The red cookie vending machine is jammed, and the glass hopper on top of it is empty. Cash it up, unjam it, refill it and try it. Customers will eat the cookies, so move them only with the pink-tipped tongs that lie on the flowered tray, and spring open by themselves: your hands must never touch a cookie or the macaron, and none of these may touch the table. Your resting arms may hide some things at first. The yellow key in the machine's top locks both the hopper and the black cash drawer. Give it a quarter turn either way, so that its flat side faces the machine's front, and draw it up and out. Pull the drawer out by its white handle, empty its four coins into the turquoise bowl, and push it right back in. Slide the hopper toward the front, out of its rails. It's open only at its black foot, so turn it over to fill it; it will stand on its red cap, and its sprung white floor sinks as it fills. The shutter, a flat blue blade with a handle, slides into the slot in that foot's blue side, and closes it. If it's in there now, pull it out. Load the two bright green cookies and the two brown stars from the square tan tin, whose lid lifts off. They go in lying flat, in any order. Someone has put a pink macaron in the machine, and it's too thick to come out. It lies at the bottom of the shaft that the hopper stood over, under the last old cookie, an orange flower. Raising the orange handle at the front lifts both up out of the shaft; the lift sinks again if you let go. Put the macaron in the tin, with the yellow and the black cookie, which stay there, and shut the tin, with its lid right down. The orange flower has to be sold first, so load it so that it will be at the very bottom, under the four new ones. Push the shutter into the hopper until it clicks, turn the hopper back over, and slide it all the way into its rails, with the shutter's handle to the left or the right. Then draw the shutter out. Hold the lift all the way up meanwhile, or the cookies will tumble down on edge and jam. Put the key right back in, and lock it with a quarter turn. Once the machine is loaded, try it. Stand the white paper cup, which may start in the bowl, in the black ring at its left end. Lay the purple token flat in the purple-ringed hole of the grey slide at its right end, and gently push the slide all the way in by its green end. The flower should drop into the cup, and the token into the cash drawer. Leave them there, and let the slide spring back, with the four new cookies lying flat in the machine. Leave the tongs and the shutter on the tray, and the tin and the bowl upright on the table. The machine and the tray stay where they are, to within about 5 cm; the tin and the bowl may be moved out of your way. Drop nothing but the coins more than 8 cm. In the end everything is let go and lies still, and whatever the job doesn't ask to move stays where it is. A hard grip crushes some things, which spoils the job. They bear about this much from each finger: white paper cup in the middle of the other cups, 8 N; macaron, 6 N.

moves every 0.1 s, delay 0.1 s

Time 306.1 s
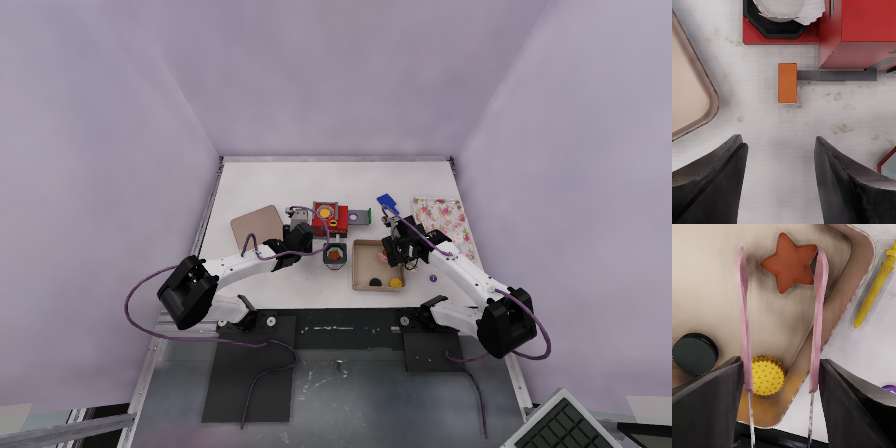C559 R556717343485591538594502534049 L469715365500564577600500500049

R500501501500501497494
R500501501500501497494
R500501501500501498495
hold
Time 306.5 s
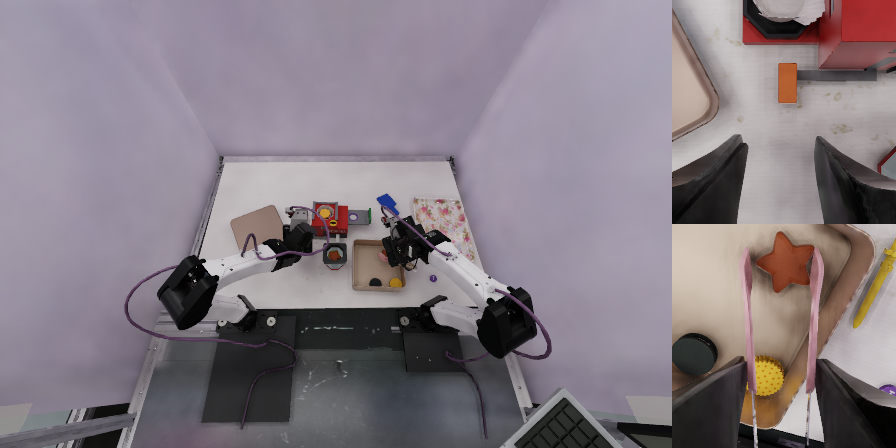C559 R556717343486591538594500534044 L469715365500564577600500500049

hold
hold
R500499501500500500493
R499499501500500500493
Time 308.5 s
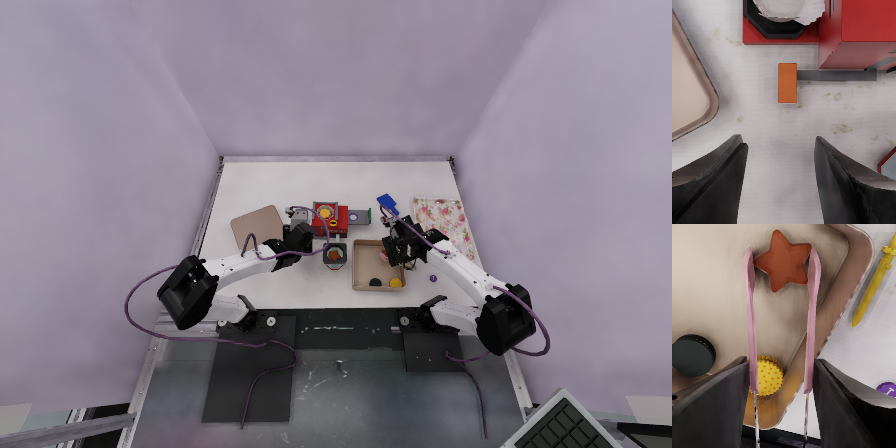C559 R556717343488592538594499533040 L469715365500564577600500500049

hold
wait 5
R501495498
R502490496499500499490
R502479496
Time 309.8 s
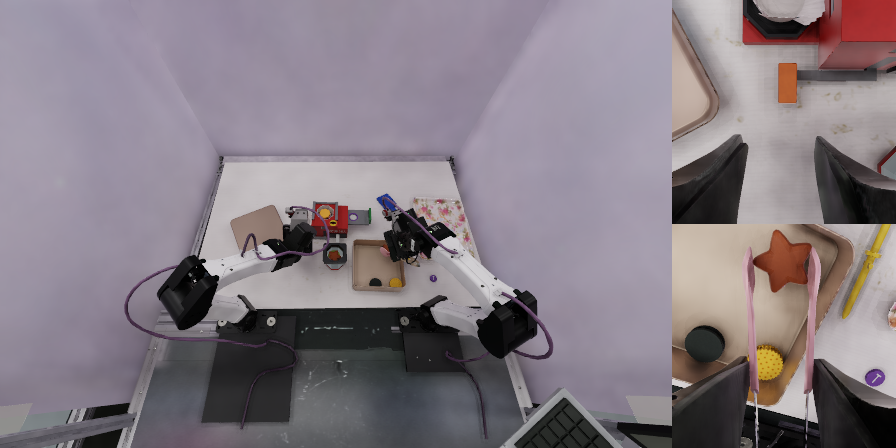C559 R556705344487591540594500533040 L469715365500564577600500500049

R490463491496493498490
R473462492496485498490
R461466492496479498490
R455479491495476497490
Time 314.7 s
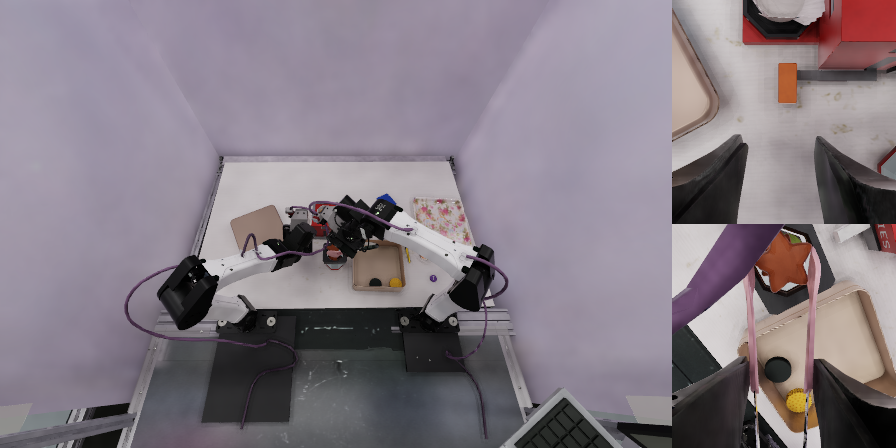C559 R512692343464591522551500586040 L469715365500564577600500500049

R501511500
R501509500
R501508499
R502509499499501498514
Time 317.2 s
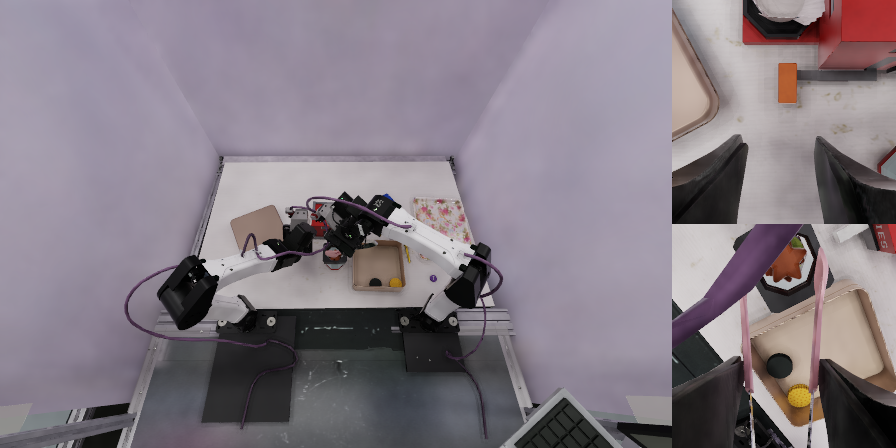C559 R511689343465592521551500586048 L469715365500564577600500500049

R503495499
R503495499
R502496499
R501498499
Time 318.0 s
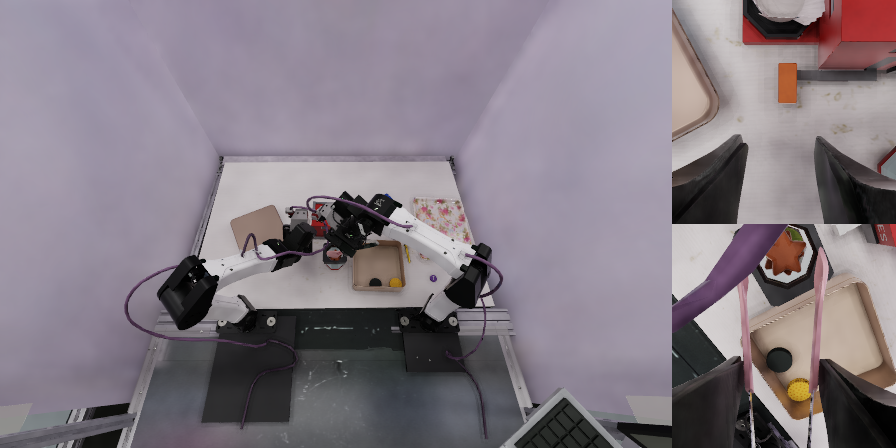C559 R512688342467592520551500586048 L469715365500564577600500500049

R505498507501500502500 L503503504501501499500
R510496513502500503500 L505507508502501498500
R516495522503501504500 L507516514502501498500
R519494527503502505500 L508526518
R519491535504503507500 L505530517
R516489539505503509500 L503526516
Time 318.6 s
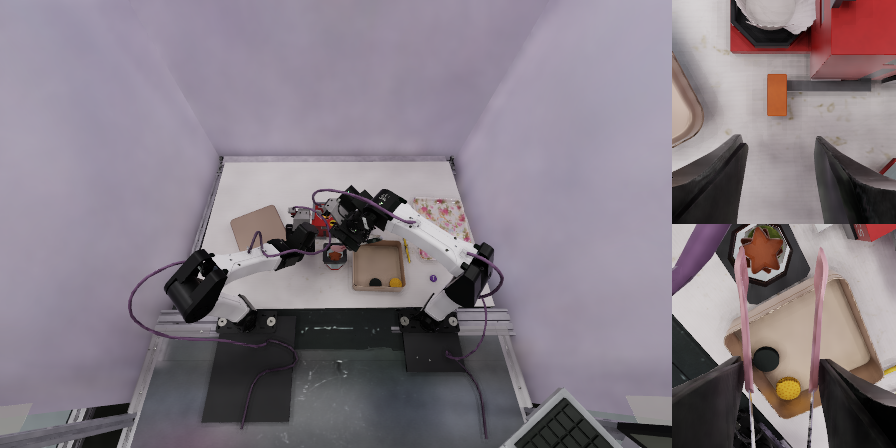C559 R517687349467592523555498584048 L471721368500563577600500500049

R512488540505503509500 L503519515
R503486544506504510500 L503514514
R494484548507505511500 L502514514
R487486551507506511500 L500514512500501500500
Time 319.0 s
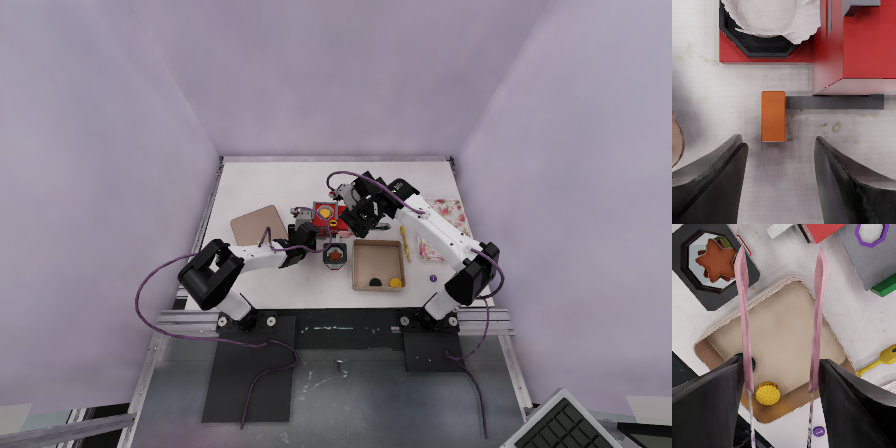C559 R521683361464588530561498580048 L472726372501563578600499500049

R482490552506507510500 L499512510
R478490550506508510500 L499510507
R476489547506508510500 L500506507
R469489541505508510500 L501503506
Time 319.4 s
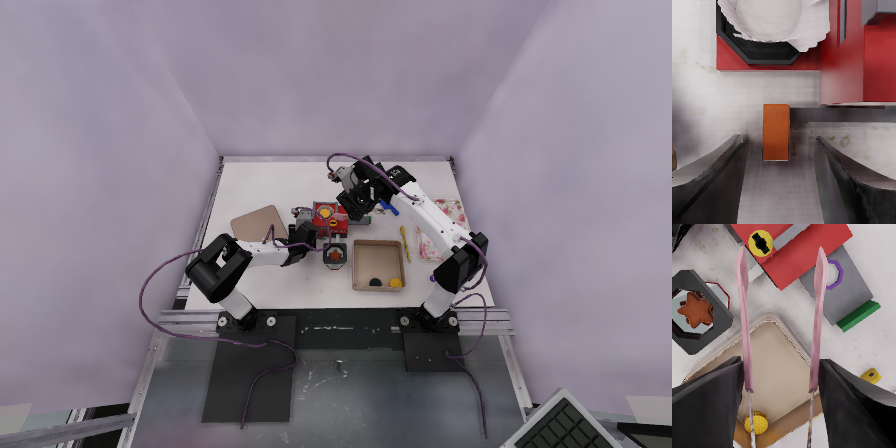C559 R516681374461584537565497576048 L472729374500563577600500500049

R464490536505508509500 L500503504
R462491531504508508500 L500502503
R463494524504507506500 L499503502499501500481
R462494517504504506500 L499503502499501501481
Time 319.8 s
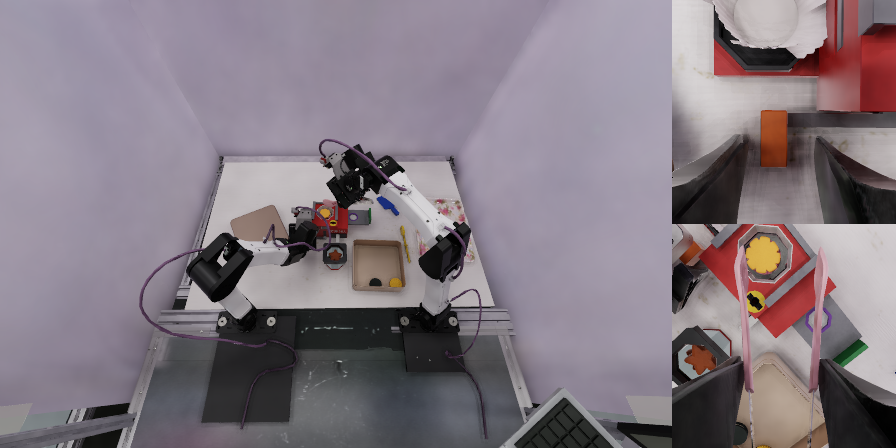C559 R506679383458581542570499571048 L472729375501563578600499500045

R474496510503503504500 L499503502499501501471
R486497507502502503500 L500502501499501501484
R496498506501502502500 L501500501500501500474
R499498506 L502499502501500499484
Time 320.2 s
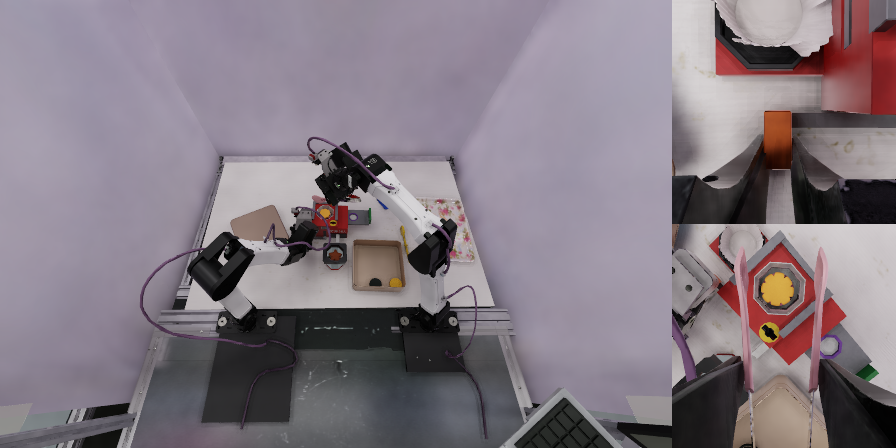C559 R500678385457579544571499571048 L471730375500564577600501499016

R499499506 L502499501501500499485
R499501505 L502499501501500499485
R499502505 L502499501501500499485
R499501505 L501494501
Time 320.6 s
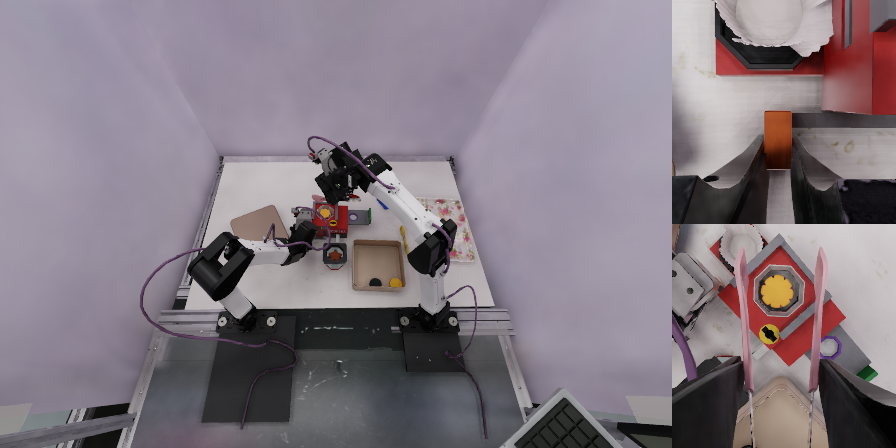C559 R499678385457579544571500570048 L471730375500564577600501499016

R500499504 L500489500500500500490
R499498503 L500483499
R499497503 L500477499
R498497502 L500472499
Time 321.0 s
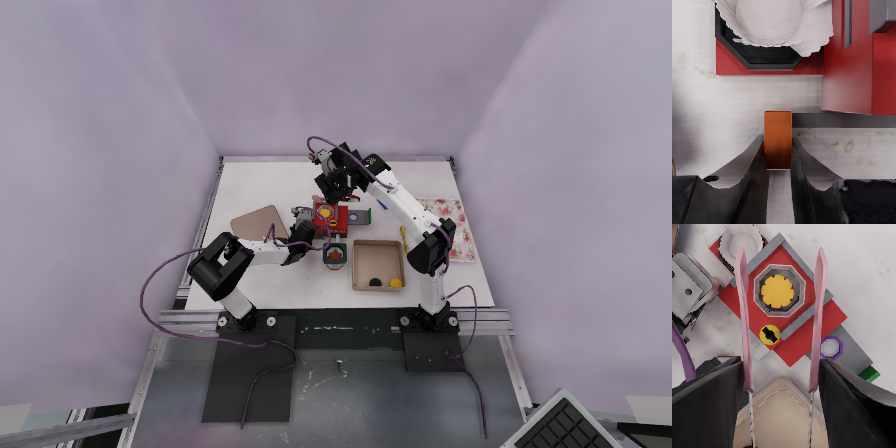C559 R499679385457579544571500570048 L471729375500564577600501499016

R499497502 L500471499
R499498501 L500474499
L500476499
L500478500
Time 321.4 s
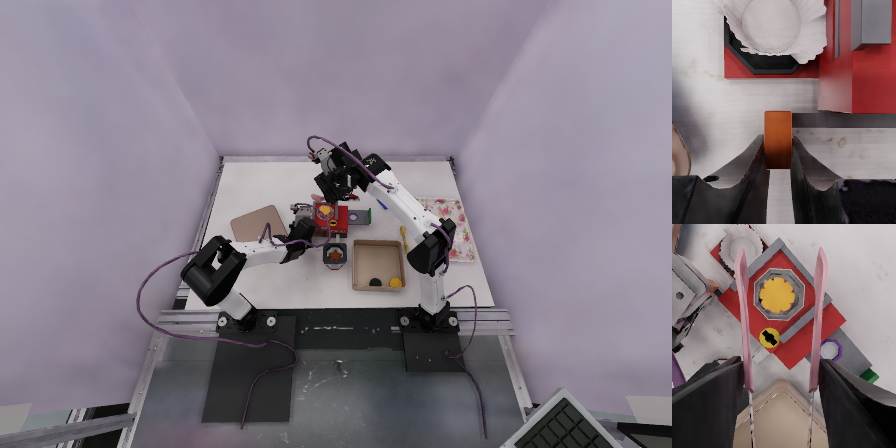C559 R499678386456578544571500570048 L471724375500564577600500499016

L500479500
L501479500
L501478501
L502478502
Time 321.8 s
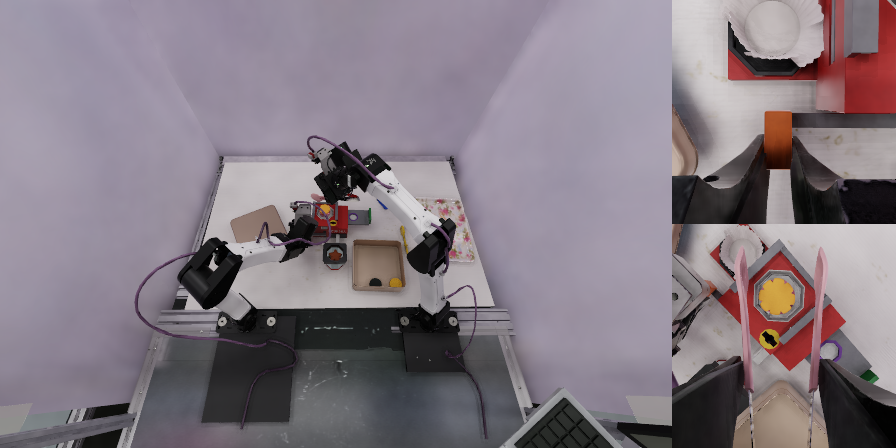C559 R499678386456578545571500570048 L471722375500565576600500500016

L502481502
L502483502
L502484502
L502484502
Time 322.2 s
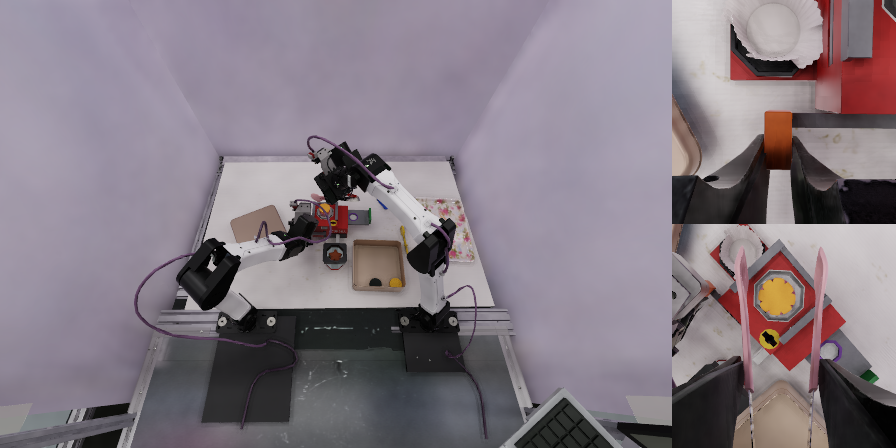C559 R499678386456578545571500570048 L471721375500565576600501500016

L502485502
L502486502
L501490502
L501493502
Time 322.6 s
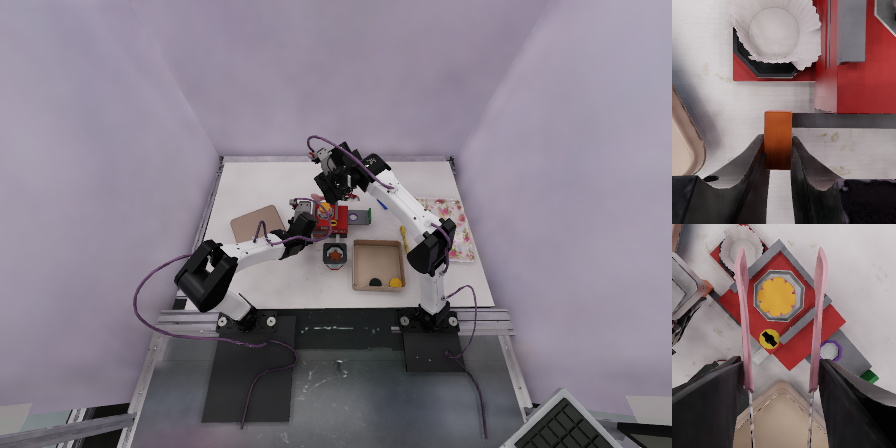C559 R499678386456578545571500570048 L471719375500565576600501500016

L501494502
L501494502
L501494502
L500494503
L500494503
L500494503
L500494502
L500494502
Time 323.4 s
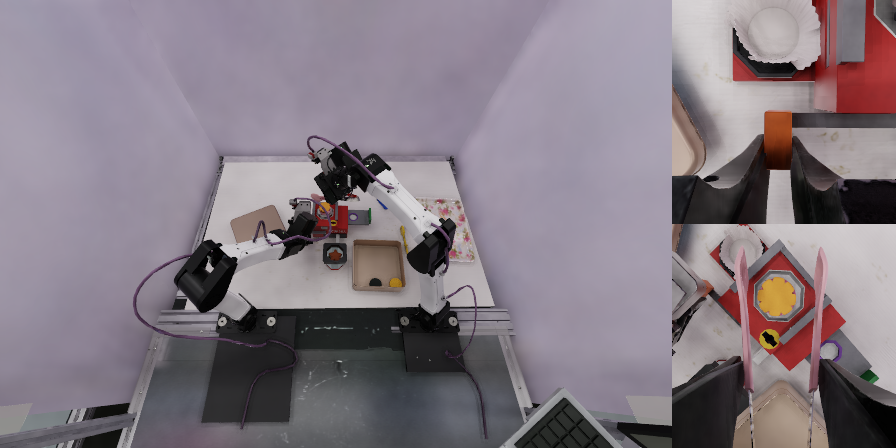C559 R499678386456578545571500570048 L471719375500566576600501500016

L500495502
L500495502
L500495502
R502499497501500501500 L500495502
R504498494503500502500 L500495502
R508505489503500502500 L500495502
R510503487504500503500 L500495502
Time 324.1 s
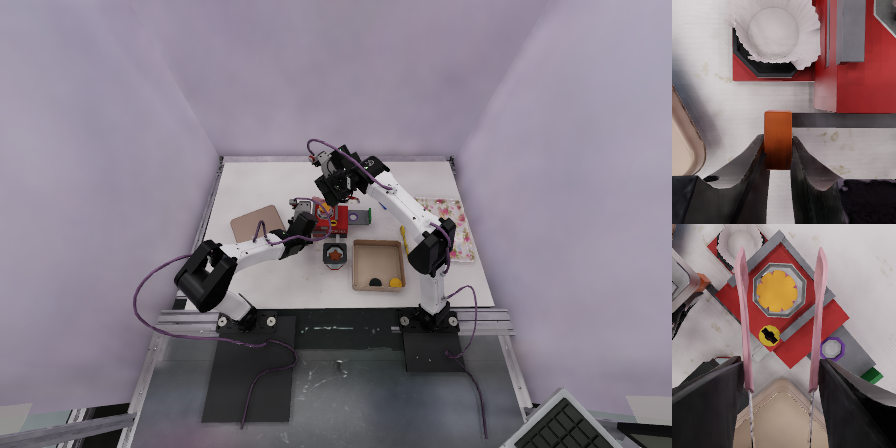C559 R500683384458580542571500570048 L471719375500566575600501500016

R506495492505500504500 L500495502
R502496498505500504500 L500495502
R498500502504500503500 L500495502
R499506502503500502500 L500496502
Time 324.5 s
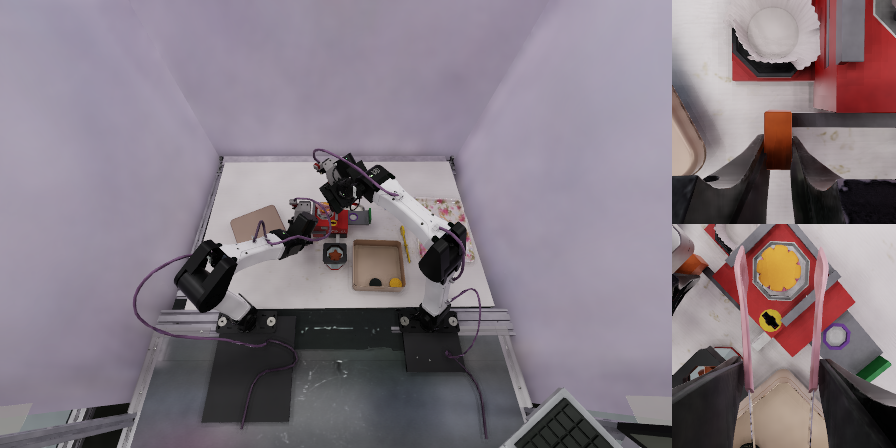C559 R503685381457579544571500570048 L471719375500566575600500499016

R499506501 L500496503
R499501502503500502500 L500496503
R499497502503500502500 L500496503
R499494502504500503500 L500496503
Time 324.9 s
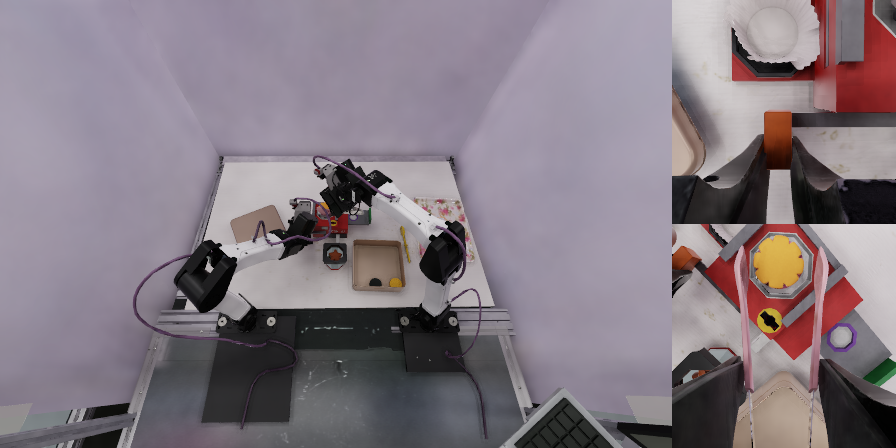C559 R503691381458580542571500570048 L471719374500566575600500499016

R500495501503500502500 L500496503
R501498500503500502500 L500496503
R500496501503500502500 L500496503
R500495501502500502500 L500496503
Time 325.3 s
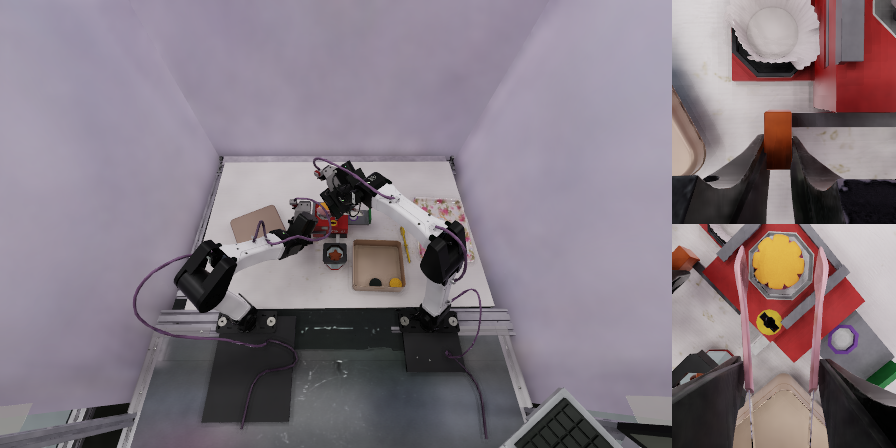C559 R503693380458580542571500570048 L471719374500566575600500499016

R500492501 L500496503
R499490501503500502500 L500496503
R499490501503500502500 L500496503
R499490501502500502495 L500496503
R500491501502500502495 L500496503
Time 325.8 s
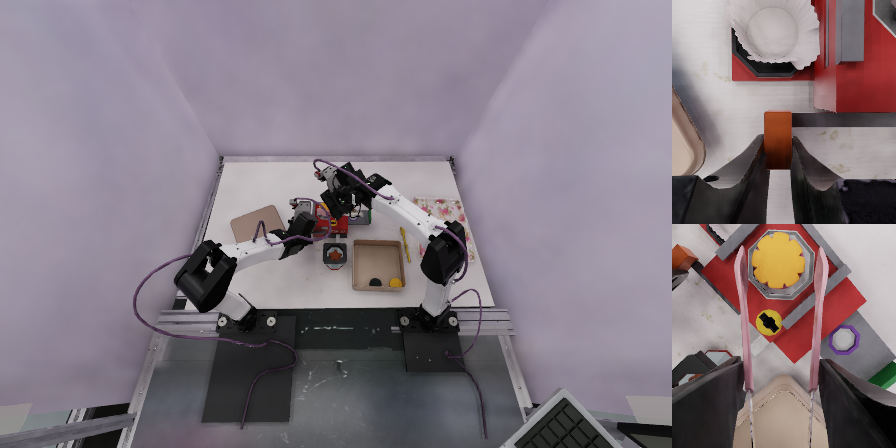C559 R503693380458580543571500570048 L471719374500566575600500499016

R500491500502500501494 L500496503
R499492500502500501494 L500496503
R499494500501500501495 L500496503
R500498501501500500494 L500496503
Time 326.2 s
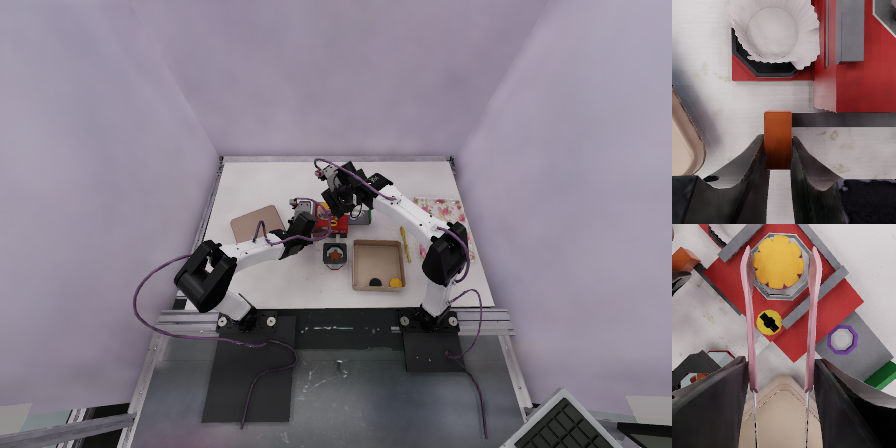C559 R503691380457579544571500570040 L471719374500566575600500499016

R500499501500500500495 L500496503
R499500501 L500496503
L500496503
L500496503
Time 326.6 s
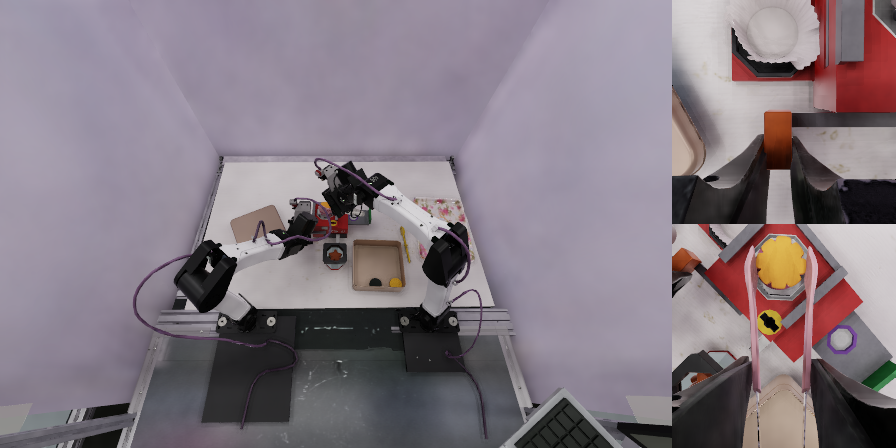C559 R503691380457579544571500570038 L471719374500566575600500499016

L500496503
R500500501500500500495 L500496503
R500500501500500500507 L500496503
L500496503
L500496503
L500496503
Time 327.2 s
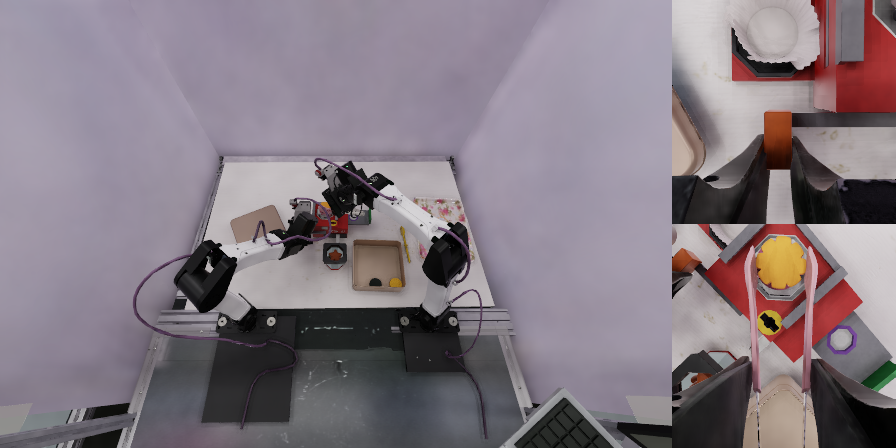C559 R503690380457579544571500570037 L471719374500566575600500499016

L500496503
L500496503
L500496503
L500496503
L500496503
L500496503
L500496503
L500496503
L500496503
L500496503
L500496503
L500496503
L500496503
L500496503
L500496503
L500496503
L500496503
R501492497501500500500 L500496503
R502484494501499501500 L500496503
R505479485502497502500 L500496503
R509477475503495502500 L500496503
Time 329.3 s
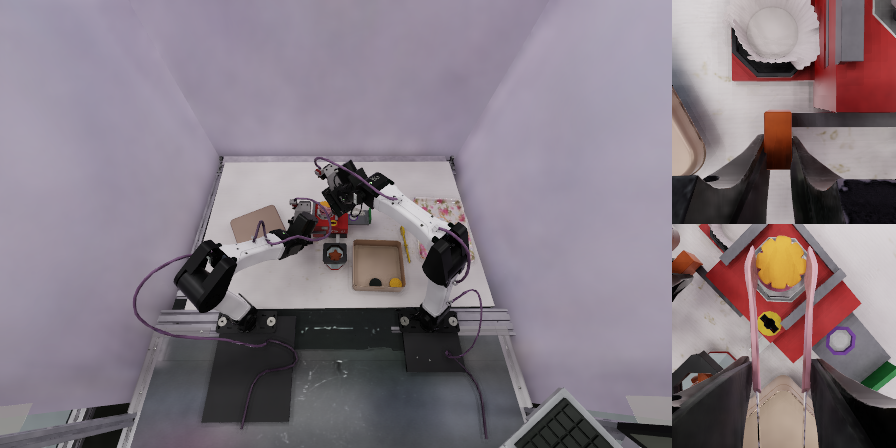C559 R503689381456578545571500570037 L471719374500566575600500499016

R514482461502493502500 L500496503
R517489450502491501500 L500496503
R512496454500491501500 L500496503
R510504455500491501500 L500496503
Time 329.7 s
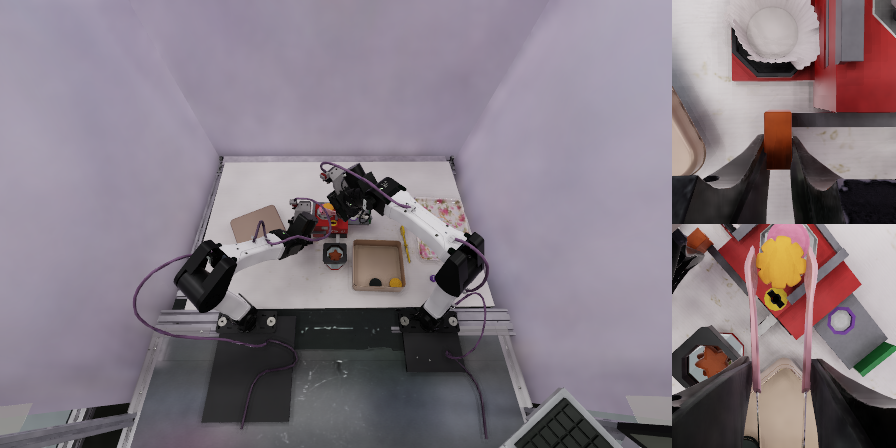C559 R508684370453577544567498574037 L471719374500566575600500499016

R509509457499491501500 L500496503
R510513457499491500500 L500496503
R509509455499490501500 L500496503
R508506459500491502500 L500496503
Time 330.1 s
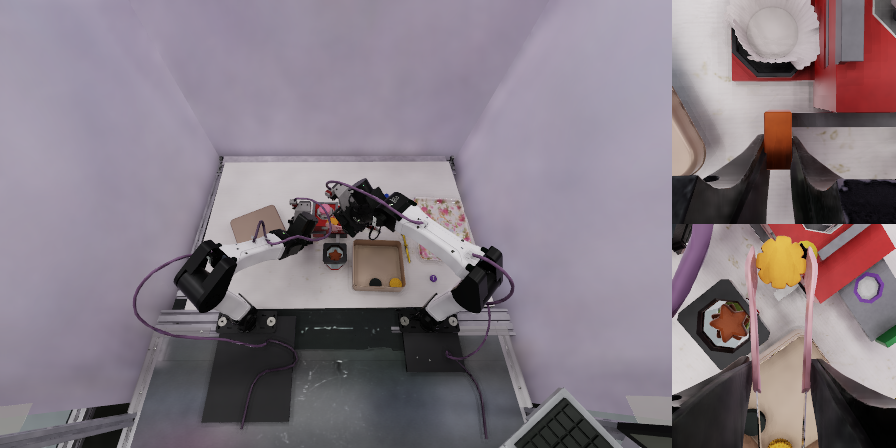C559 R512687359452578540562498578037 L471719374500566575600500499016

R506507465500492501500 L500496503
R505507469500493501500 L500496503
R504508473499494501500 L500496503
R505510475499494500500 L500496503
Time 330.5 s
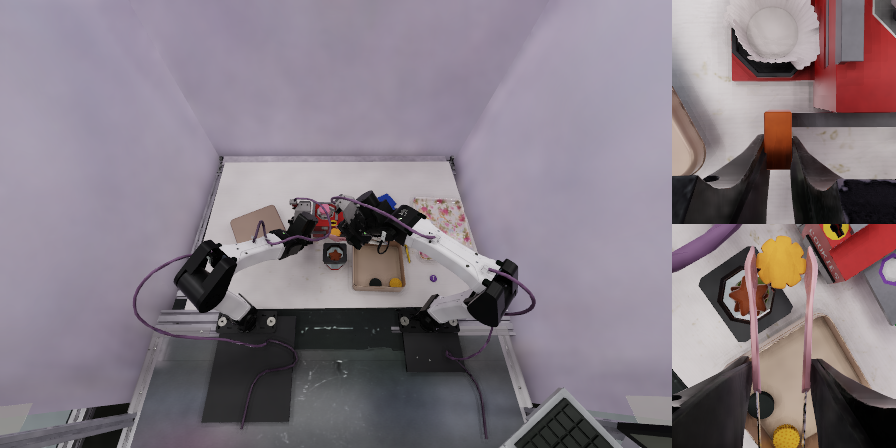C559 R515688350449578537557498582037 L471719374500566575600500499016

R503508479499495501500 L500496503
R502506482499496501500 L500496503
R501507483499496501500 L500496503
R501507484499496500500 L500496503
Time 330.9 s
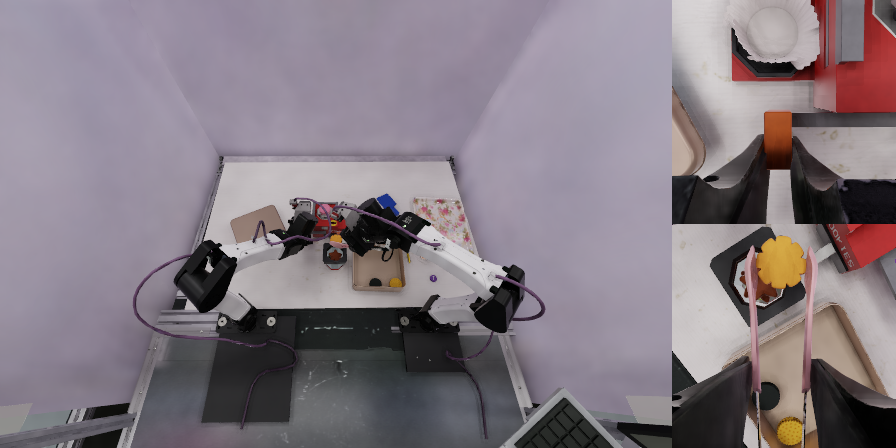C559 R516689346448578536555498584037 L471719374500566575600500499016

R502508484499496500500 L500496503
R501506486499497500500 L500496503
R502508487498497500500 L500496503
R502508487498497500500 L500496503
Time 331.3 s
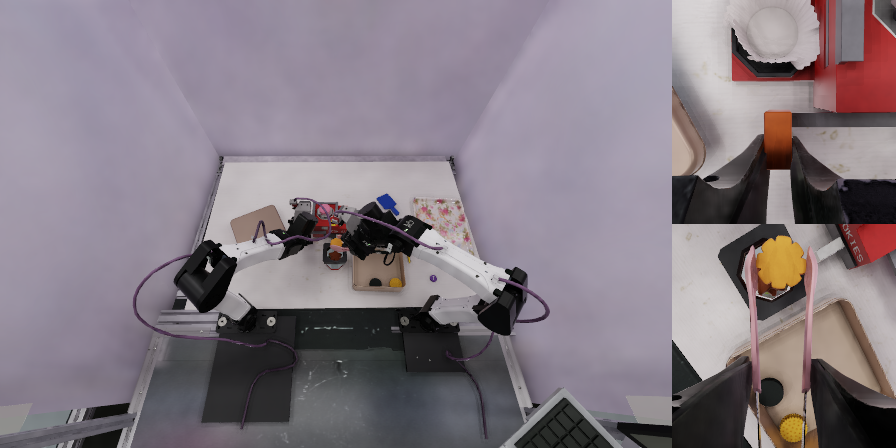C559 R516690344448578535553498585037 L471719374500566575600500499016

R502508488498498500500 L500496503
R501507489 L500496503
R500505491 L500496503
R500505492 L500496503
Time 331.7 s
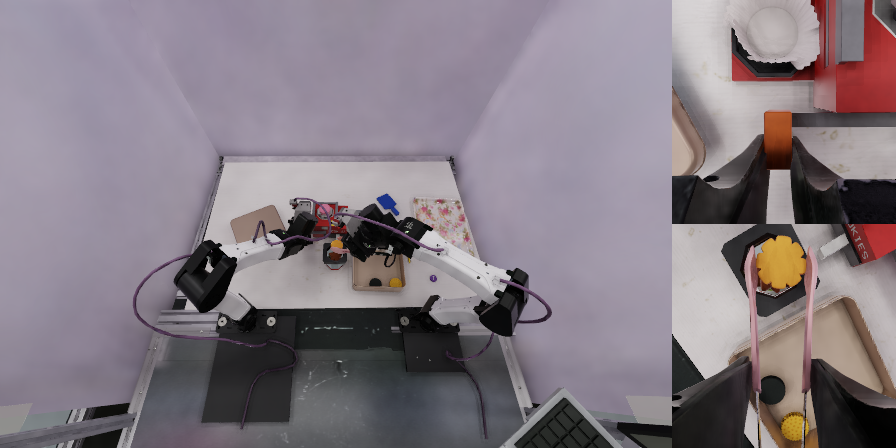C559 R517691343448578534553498585037 L471719374500566575600500499016

R501505492 L500496503
R500504493 L500496503
R499502495 L500496503
R499501498 L500496503
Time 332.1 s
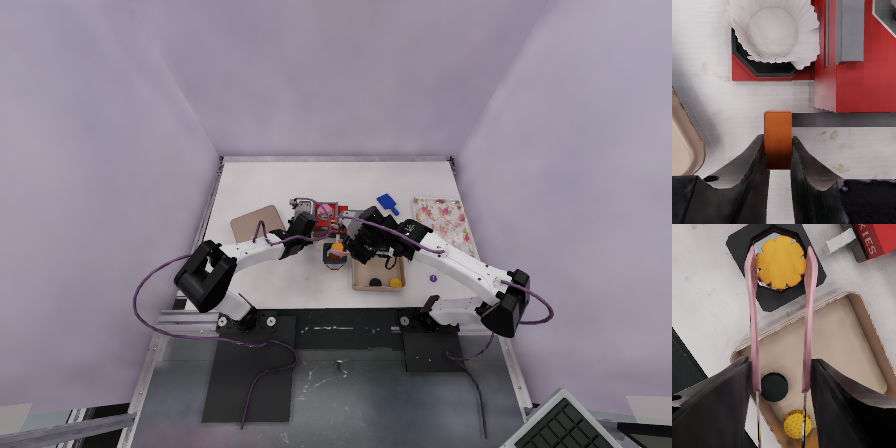C559 R517692341447579532551499586037 L471719374500566575600500499016

L500496503
L500496503
L500496503
L500496503
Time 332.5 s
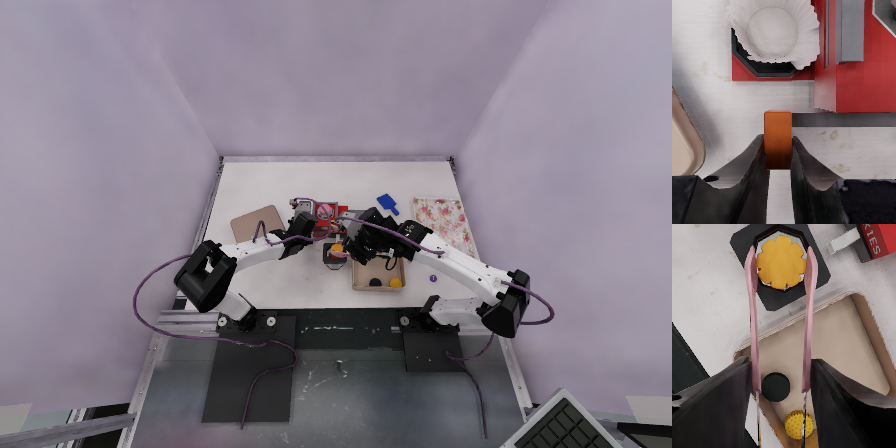C559 R517692340447579532551499586037 L471719374500566575600500499016

L500496503
L500496503
L500496503
R497503502 L500496503
R495507504501500501500 L500496503
R495512504 L500496503
R495517503 L500496503
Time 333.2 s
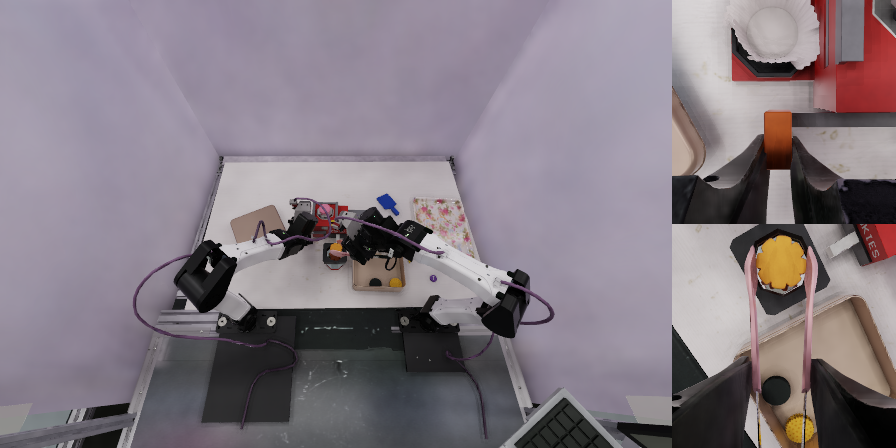C559 R516693341446578533551500586037 L471719374500566575600500499016

R497515502 L500496503
R497512502500500499500 L500496503
R497508501 L500496503
R498505501 L500496503
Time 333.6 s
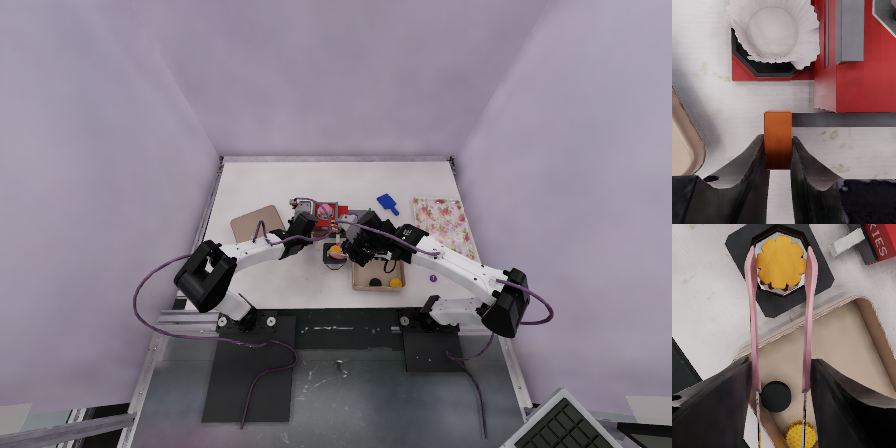C559 R516697341446578533551500586037 L471719374500566575600500499016

R499505501 L500496503
R500505501 L500496503
R500505501500500498514 L500496503
R500504501500500498510 L500496503
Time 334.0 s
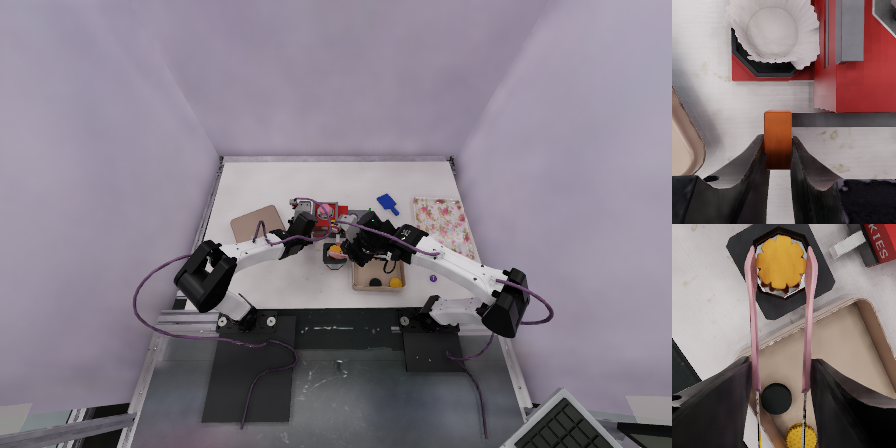C559 R516697341446578533551500586039 L471719374500566575600500499016

R500505501500500498507 L500496503
R500505501 L500496503
R501504501 L500496503
R501503500 L500496503
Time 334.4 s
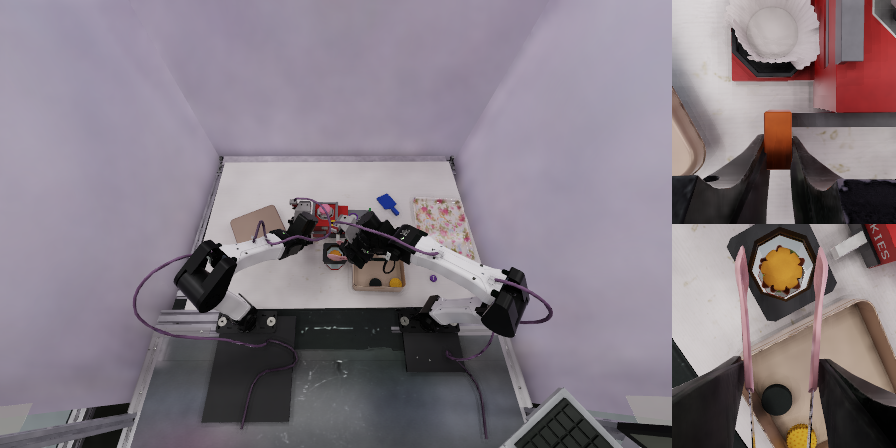C559 R515698341446578532551500586048 L471719374500566575600500499016

L500496503
L500496503
L500496503
L500496503
R502495500499500499500 L500496503
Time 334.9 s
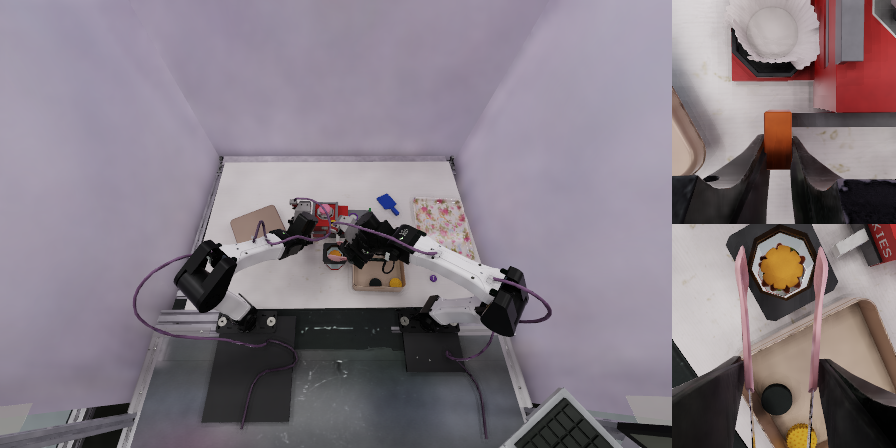C559 R516698341447578532551499586048 L471719374500566575600500499016

R503491498 L500496503
R502484498 L500496503
R501476499 L500496503
R499473501 L500496503
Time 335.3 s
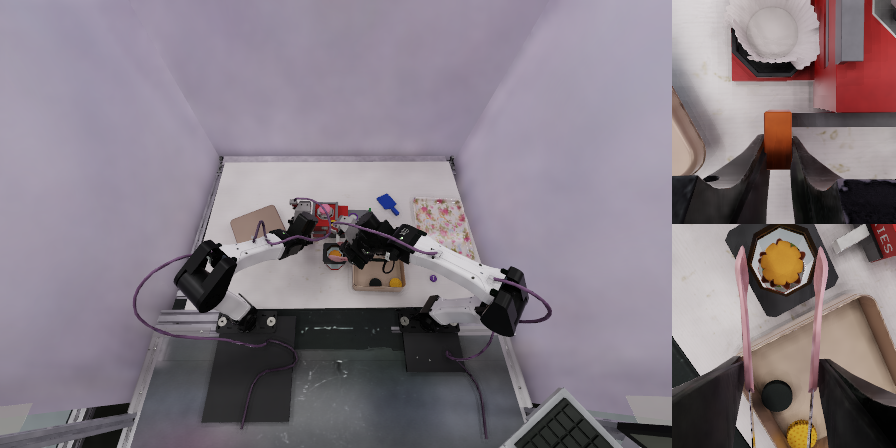C559 R516696341447579532551500586048 L471719374500566575600500499016

R499477501500500501500 L500496503
R501487499 L500496503
R503493498 L500496503
R502493499 L500496503
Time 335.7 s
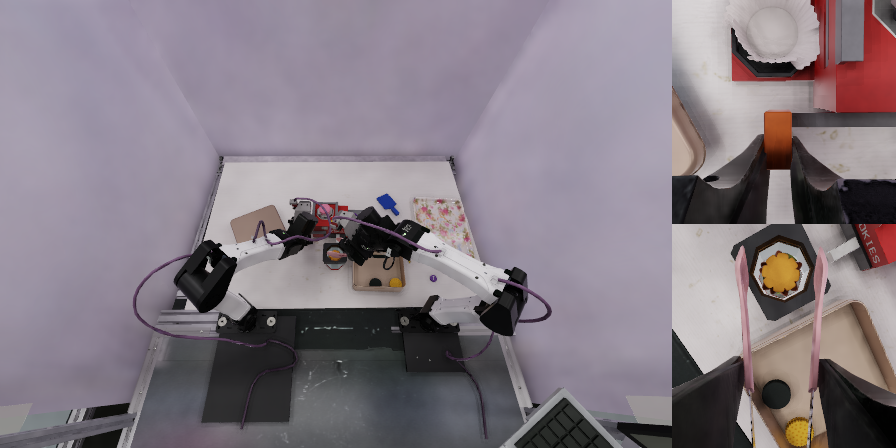C559 R515692341447578532551499586048 L471719374500566575600500499016

R501492500 L500496503
R500492500 L500496503
R500492500 L500496503
R500493500 L500496503
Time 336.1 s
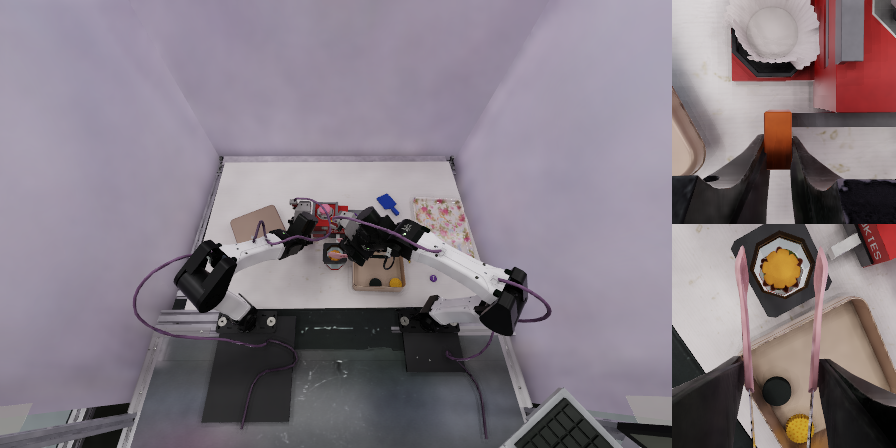C559 R515692341447578532551499586048 L471719374500566575600500499016

R501496500 L500496503
R501499500 L500496503
L500496503
L500496503
